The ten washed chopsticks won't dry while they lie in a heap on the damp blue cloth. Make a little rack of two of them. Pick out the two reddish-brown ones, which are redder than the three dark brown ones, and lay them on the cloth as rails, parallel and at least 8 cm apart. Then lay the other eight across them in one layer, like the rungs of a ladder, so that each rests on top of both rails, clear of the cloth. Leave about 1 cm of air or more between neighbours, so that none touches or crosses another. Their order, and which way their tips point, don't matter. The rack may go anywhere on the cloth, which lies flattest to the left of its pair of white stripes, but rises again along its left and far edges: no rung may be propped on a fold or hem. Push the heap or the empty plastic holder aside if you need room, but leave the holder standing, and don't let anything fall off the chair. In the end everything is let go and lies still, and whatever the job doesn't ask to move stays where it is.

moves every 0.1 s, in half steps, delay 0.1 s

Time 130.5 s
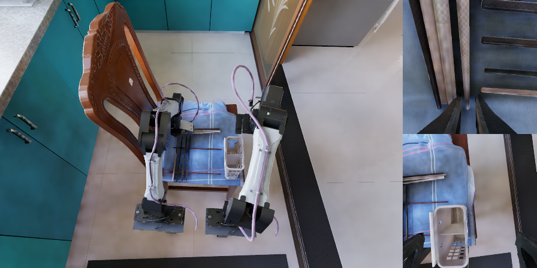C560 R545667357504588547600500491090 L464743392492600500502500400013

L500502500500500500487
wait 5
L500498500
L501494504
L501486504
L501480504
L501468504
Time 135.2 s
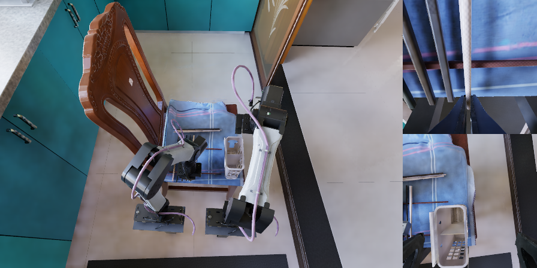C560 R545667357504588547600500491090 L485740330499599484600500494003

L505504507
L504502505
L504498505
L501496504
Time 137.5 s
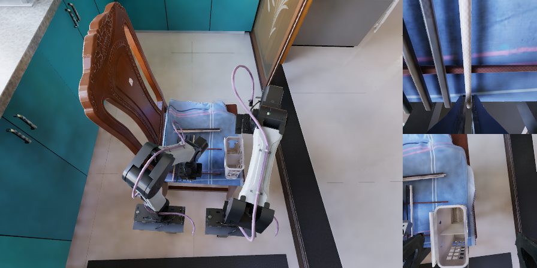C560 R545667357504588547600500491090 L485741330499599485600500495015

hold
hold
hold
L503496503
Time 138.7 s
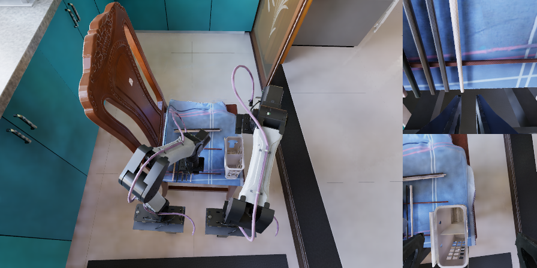C560 R545667357504588547600500491090 L489728337502599490600498491014

L497484572496540501500
L497510555493540505500
L502516557493544503500
L510510567498546501500
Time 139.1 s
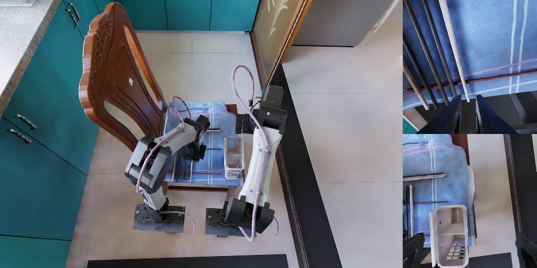C560 R545667357504588547600500491090 L490725348500599490597498475014

L512508560499540498500
L516512560499544498500
L521514561499550498500
L516514548497540499500
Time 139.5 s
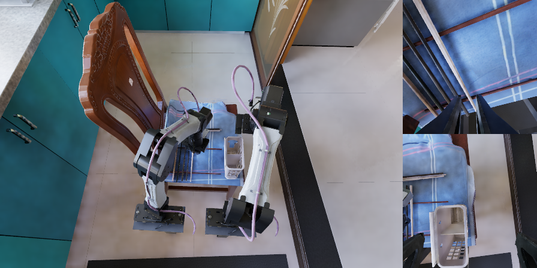C560 R545667357504588547600500491090 L494724359500600492590497456014

L520516548499542498500
L525514548499548498500
L538514561501554497500
L544518560501560497500
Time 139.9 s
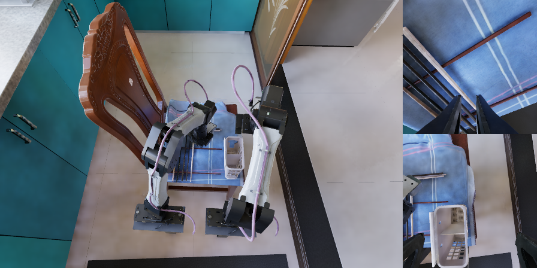C560 R545667357504588547600500491090 L498724369500600495579497439014

L545518552499562498500
L549520546499564498500
L552520542499564498500
L554520542499564498500
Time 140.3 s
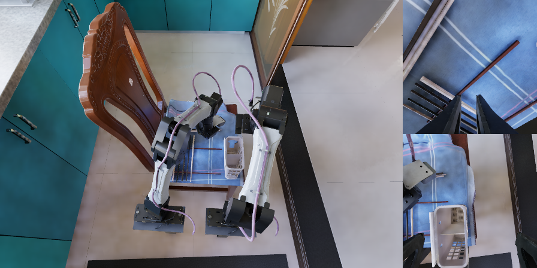C560 R545667357504588547600500491090 L506724379501600499559498419014

L552520542499564498500
L552522542497564499500
L550524543497564499500
L548526544497564499500
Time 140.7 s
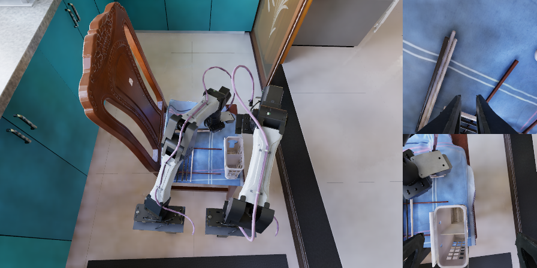C560 R545667357504588547600500491090 L515723389503600502533501406014

L543534540496560500500
L533538532494554500500
L521540516492540501500
L511548502490530502500
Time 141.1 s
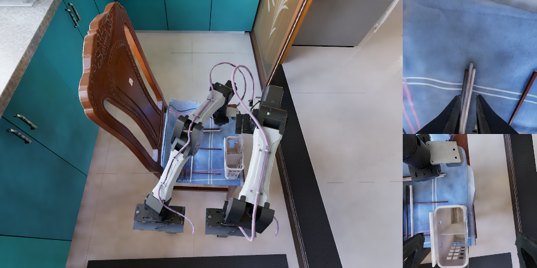C560 R545667357504588547600500491090 L522724398505600505510504401014

L507552495490522502500
L511554500491518499500
L511550500493514498500
L511548500493510498500
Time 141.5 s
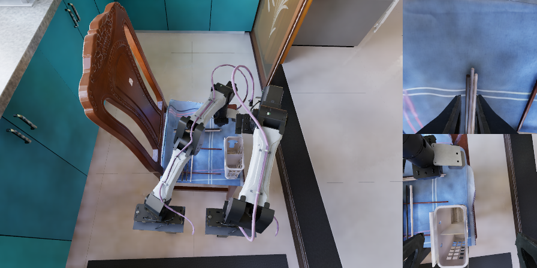C560 R545667357504588547600500491090 L522728398503600502502502400014

L508546499494508496500
L508548499494506496500
L510546498494504496500
L511542500496504495500
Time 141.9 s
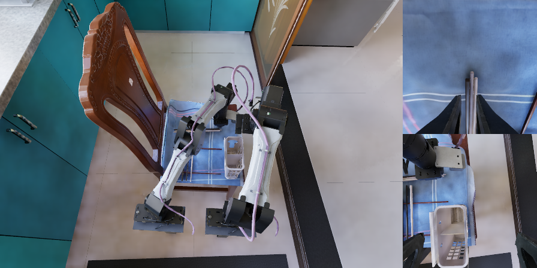C560 R545667357504588547600500491090 L522730397503600501500501400014

L511546500496504495500
L508544499494504496500
L509536501496504495500
L511530500496504495500
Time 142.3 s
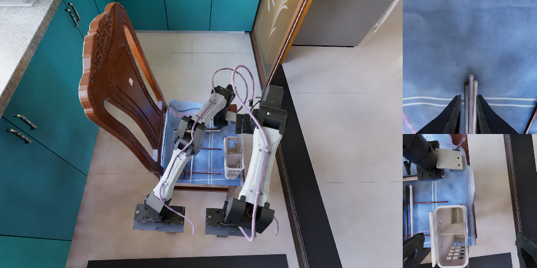C560 R545667357504588547600500491090 L522732397503600501500501400014

L511530500496504495500
L508530499496504495500
L508530499496504495500
L507530497495502498500
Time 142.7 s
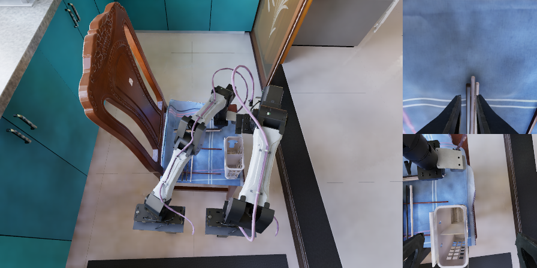C560 R545667357504588547600500491090 L522733398504600501499501400014

L506522498
L504514499
hold
L504490505
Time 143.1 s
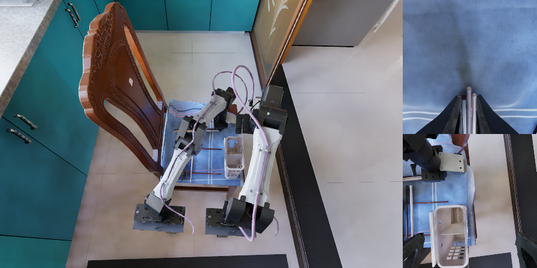C560 R545667357504588547600500491090 L522737397504600498499498400014

L502490506
L501492504
L500496500
hold
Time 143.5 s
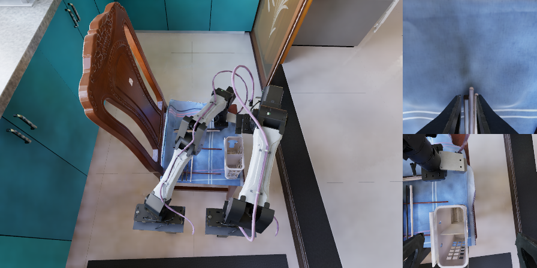C560 R545667357504588547600500491090 L523736398505600500499500400014

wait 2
L500500496
L504502494
L506506493
L506510493
L504514494
L502516495
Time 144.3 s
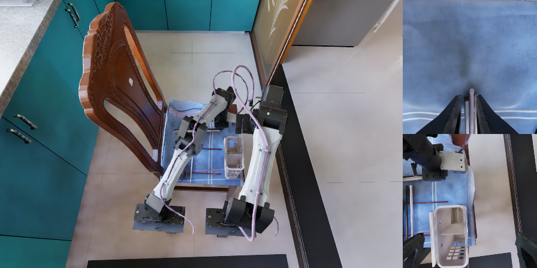C560 R545667357504588547600500491090 L524737397505600500498500400014

L500516496
L501512497
L500510496
L501506497
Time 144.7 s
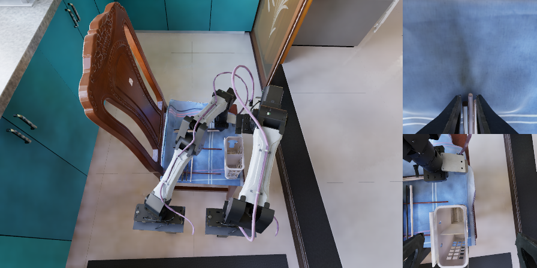C560 R545667357504588547600500491090 L524738397505600499498500400014

L500506496
L500504496
L500504496
hold
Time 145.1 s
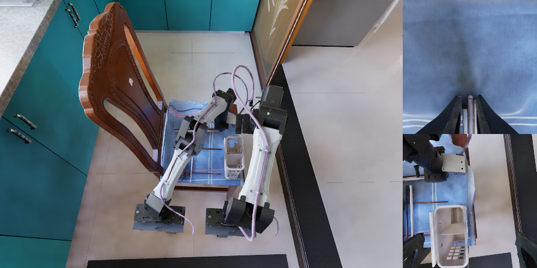C560 R545667357504588547600500491090 L524739397505600499498499400014

hold
hold
hold
L500500500
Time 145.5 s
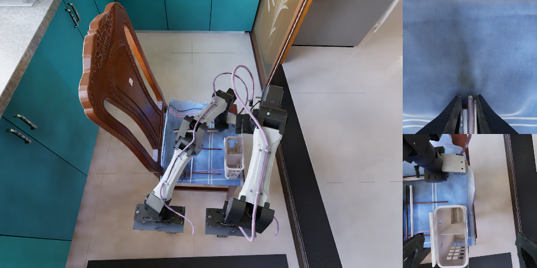C560 R545667357504588547600500491090 L524739397505600500499500400014

hold
hold
hold
L500496500
L500492500
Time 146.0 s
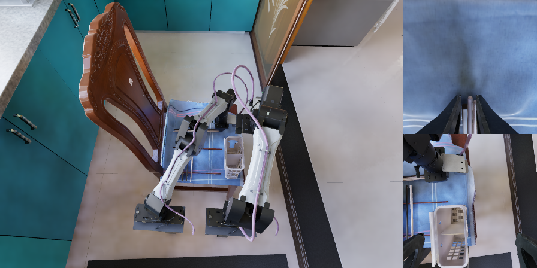C560 R545667357504588547600500491090 L524739397505600500499500400014

L502492499
L504494500
L503496501
hold
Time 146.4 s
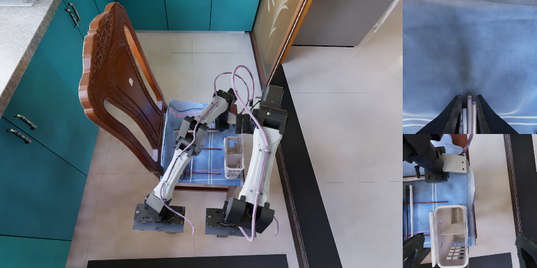C560 R545667357504588547600500491090 L525737397505600500498500400014

L496504501
L494504502
L494504502
L497504503
L497506503
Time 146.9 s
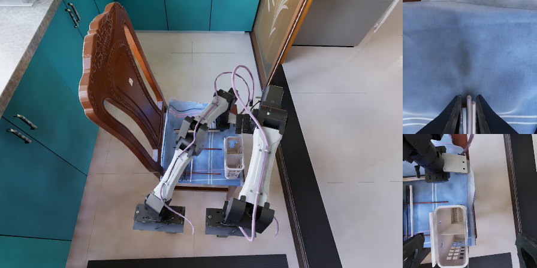C560 R545667357504588547600500491090 L525737396505600500498500400014

L496506501
L496504500
hold
hold
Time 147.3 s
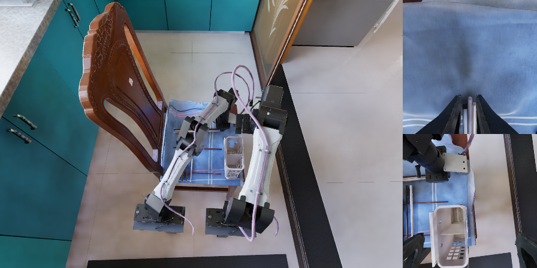C560 R545667357504588547600500491090 L525737397505600500498500400014

hold
L497506499
L497508497
L497510497
L498510501
L500502506
L500498506
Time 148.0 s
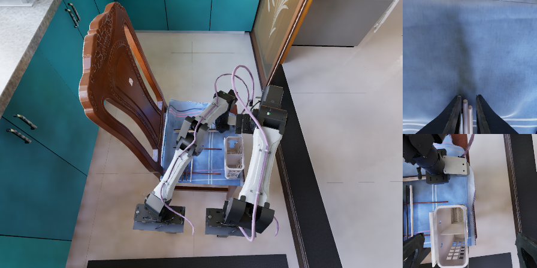C560 R545667357504588547600500491090 L524740395504600498498498400014

L502496506
L502496506
L500494506
L502494506
L502494506
L500500500500500500500
hold
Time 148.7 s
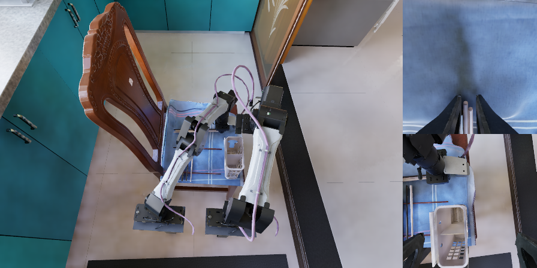C560 R545667357504588547600500491090 L524740395504600498498498400014

hold
hold
L501498502500500500486
L501496504500500500486
L500496500498500501493
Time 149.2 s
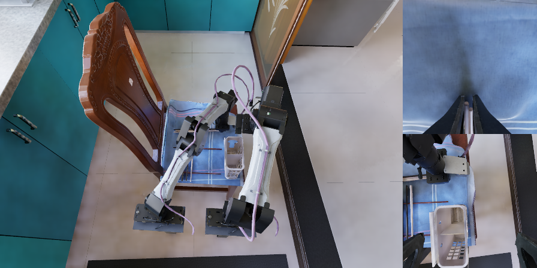C560 R545667357504588547600500491090 L525740396504600499498499400007

L500496500498500501494
L499500498498500501494
L499504496
L499504496
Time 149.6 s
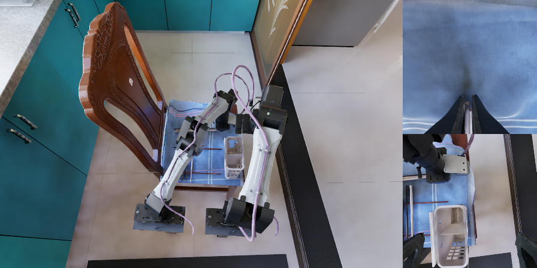C560 R545667357504588547600500491090 L525739396504600499498500400006

L499504496
L499504498
hold
hold
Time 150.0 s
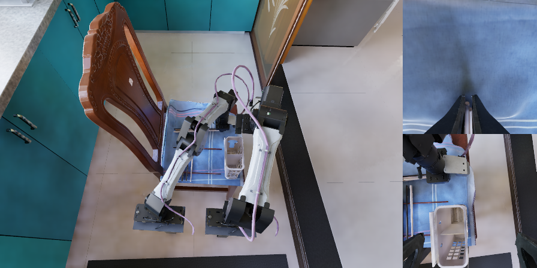C560 R545667357504588547600500491090 L525740396504600498498499400007

hold
hold
L500498500500500500514
L500500500500500500506
hold
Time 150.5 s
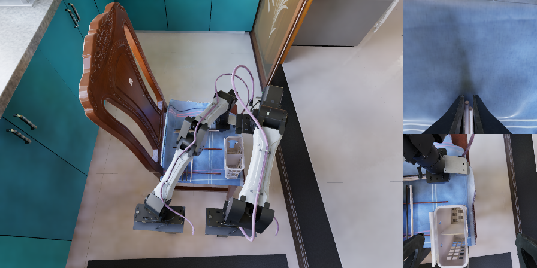C560 R545667357504588547600500491090 L525739396503600498498498400016

hold
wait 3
L503500501
L505500502
L506500504
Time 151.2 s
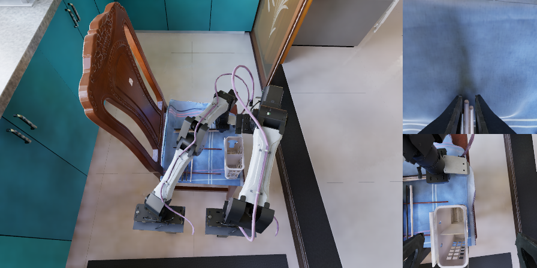C560 R545667357504588547600500491090 L525739396504600498498498400013

L505498502
L505498502
L505498502
L505498502
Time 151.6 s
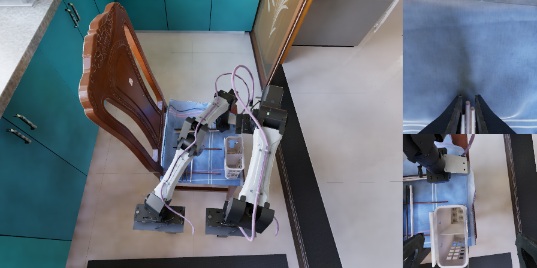C560 R545667357504588547600500491090 L525739396503600497498497400012

L505498502
L505498502
L505498502
L503498503
L503500503
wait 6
L503500501
hold
L504500499
hold
L503500501
hold
hold
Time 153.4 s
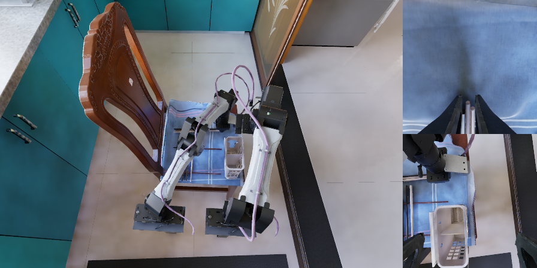C560 R545667357504588547600500491090 L525739396503600497499497400012

hold
hold
L503498501
L502498499
hold
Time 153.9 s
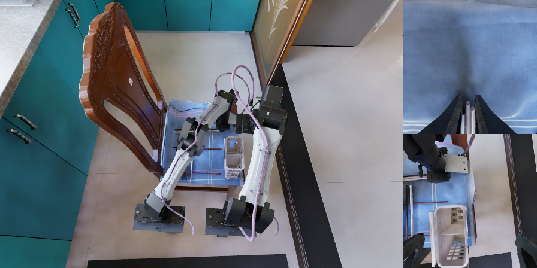C560 R545667357504588547600500491090 L525739396503600497499497400012

hold
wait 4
L499498498500500500488
L498498501500500500488
L495496498
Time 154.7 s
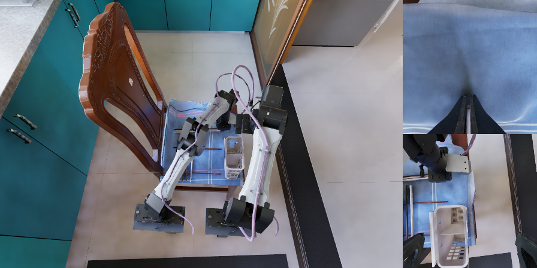C560 R545667357504588547600500491090 L526740397504600499499499400003

L495494498
L496496495
L496496495
L496496495
L496496495
L498496494
L498496494
L497496497
L497496497
L497496499
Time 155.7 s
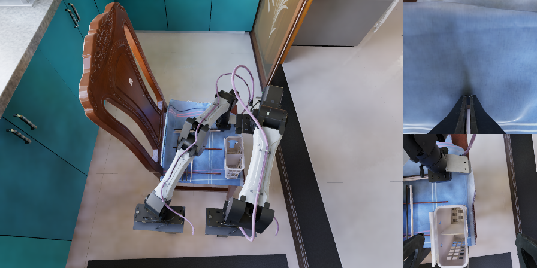C560 R545667357504588547600500491090 L526740397503600498499498400003

L500496500
L500496500
L503496501
L503496501
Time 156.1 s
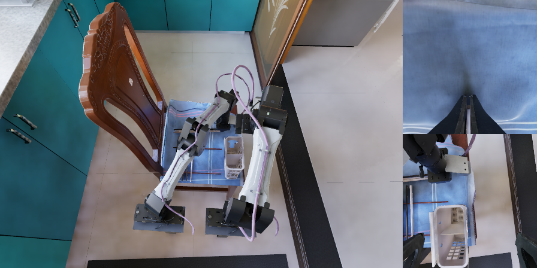C560 R545667357504588547600500491090 L526740396503600497499498400003

L501496502
L501496504
L501496504
L503496501
L501496504
L501496504
L501496504
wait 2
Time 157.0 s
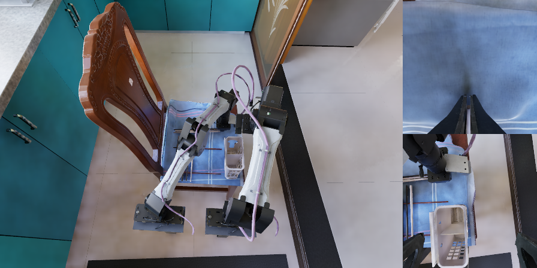C560 R545667357504588547600500491090 L526739396503600498499498400003

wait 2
L500498500
L500496500
L499490498
L499486498
L499482498
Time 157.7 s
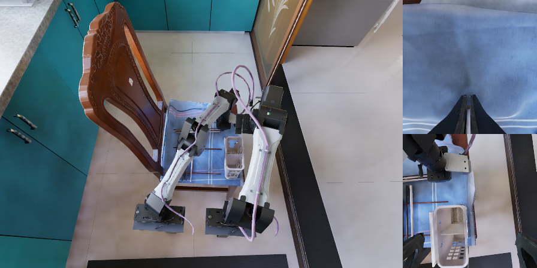C560 R545667357504588547600500491090 L526738397504600498499498400003

L499478498
L499484496
L495496491
L492506490495500504498
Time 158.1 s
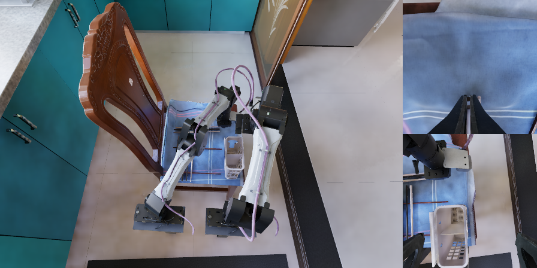C560 R545667357504588547600500491090 L526732398505600501499501400003

L495514491495500504498
L495518491495500504498
L495518493494500502498
L493518494494500502498
L495518493495500504498
L497518493494500502498
L497518493
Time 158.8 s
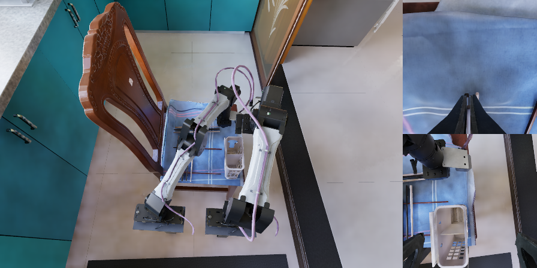C560 R545667357504588547600500491090 L526732397505600500499500400003

L497516497
L499514496
L502512499
L502508499
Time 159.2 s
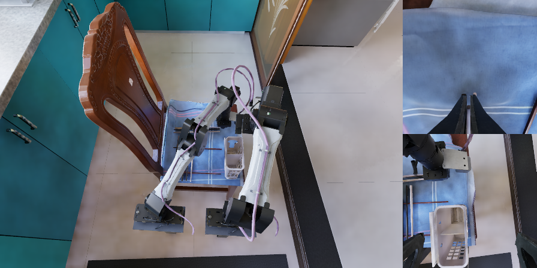C560 R545667357504588547600500491090 L526733396504600498499498400003

L502506499
hold
L503498501
hold
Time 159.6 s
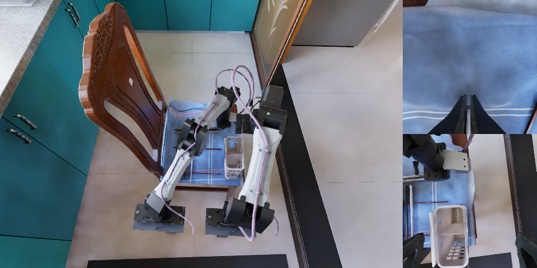C560 R545667357504588547600500491090 L526734396504600497499498400003

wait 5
L501486502
L501474502
L501472502502498499498
L496480495499496503498
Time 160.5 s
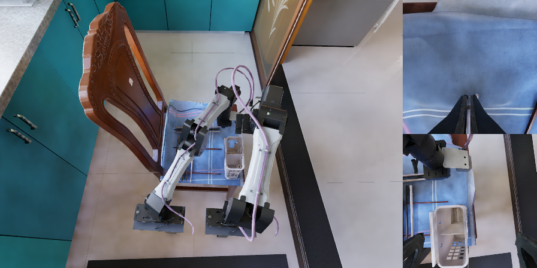C560 R545667357504588547600500491090 L527730398506600501499501400003

L492496490495486504498
L492496496497474503498
L490500502497460503498
L489500504497450503498
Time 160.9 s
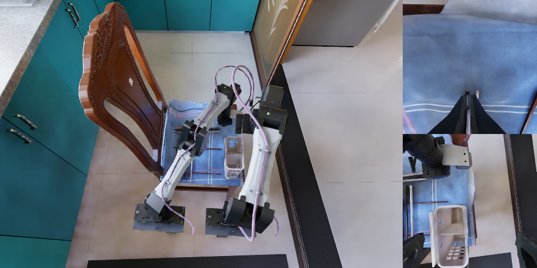C560 R545667357504588547600500491090 L527730398505600500507500400003

L483500506497444503498
L479502506495440504498
L470502505494438507498
L464502507494436507498
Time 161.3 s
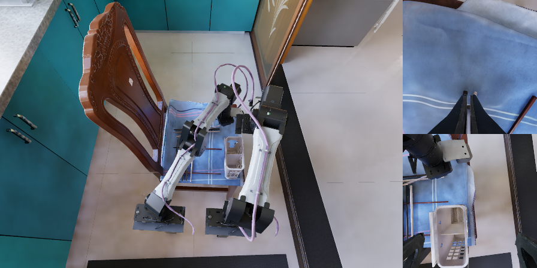C560 R545667357504588547600500491090 L526729398505600500531499405003

L460502507495436508498
L455502504495436508498
L451502499495436508498
L453484505502436506498
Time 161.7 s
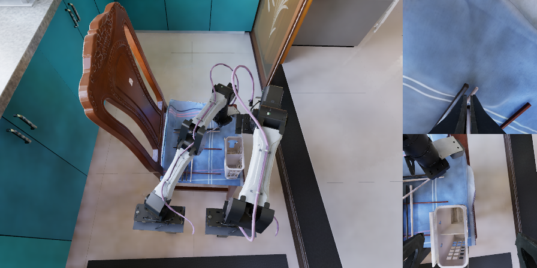C560 R545667357504588547600500491090 L520736396500600492557493418003

L458456518513436501498
L460442525519436499498
L458446520519438499498
L454456515516438503498
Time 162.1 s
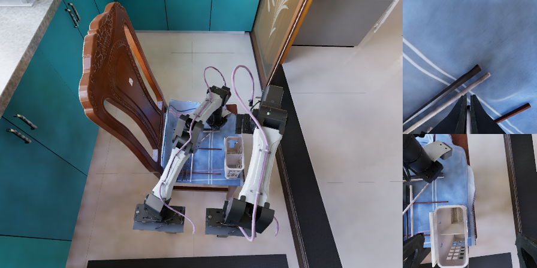C560 R545667357504588547600500491090 L514734395500600492578495437003

L449466506514438503498
L448466504514438503498
L444466498514438503498
L444462499516438503498
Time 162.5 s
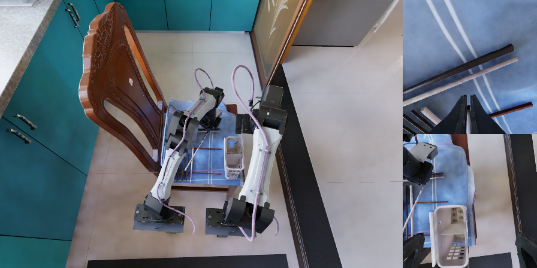C560 R545667357504588547600500491090 L506734391500600490592497461003

L449478500516442503498
L456492502514450503498
L466498506514462503498
L474502510514470503498
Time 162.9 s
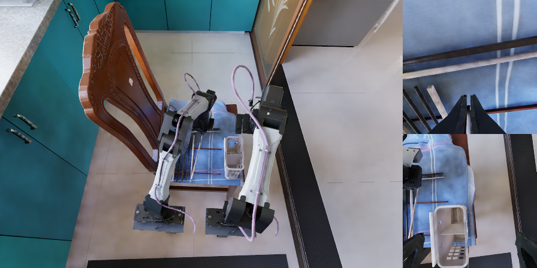C560 R545667357504588547600500491090 L499736387500600491599499483003

L480498514514476503498
L483488517516482503498
L486486520515488501498
L488484519513490501498
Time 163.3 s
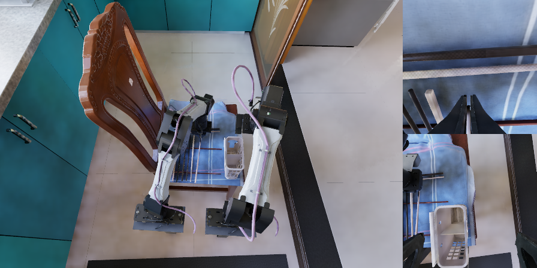C560 R545667357504588547600500491090 L498741386500600491600499491003

L491482521513492501498
L490486519511494502498
L489490515510494503498
L487488511508494504498
